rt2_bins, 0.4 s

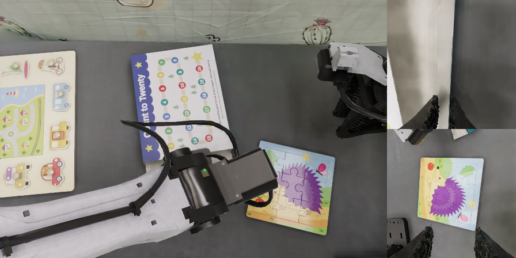R 231 -198 156, -29 41 -87, 91 -16 -39, 38. L 177 25 24, 33 4 -94, -93 -17 -33, 12. Camera 80 24 620, 29 -1 -96, -1 -100 0

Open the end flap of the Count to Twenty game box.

0 128 128 128 128 128 128 156 128 128 128 128 128 128 223
